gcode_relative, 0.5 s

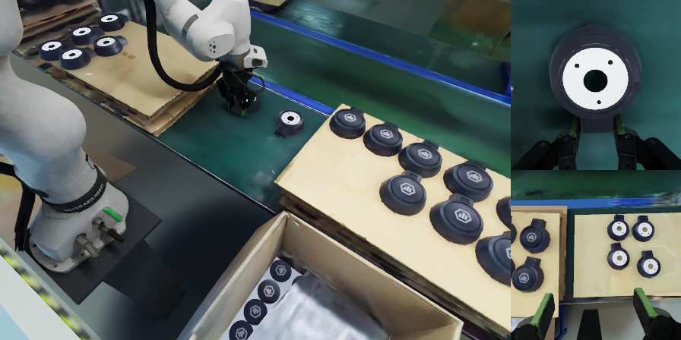R 350 -523 391, 49 -1 -87, 2 -100 2, 91. L 497 416 16, 0 -1 -100, 1 -100 1, 41. Camera -44 -21 626, 49 32 -81, 57 -82 2

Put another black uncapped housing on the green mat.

T2 G91 G1 X-0.1 Y0.4 Z29.8 A-0.2 B0.0 C0.0 S63.7
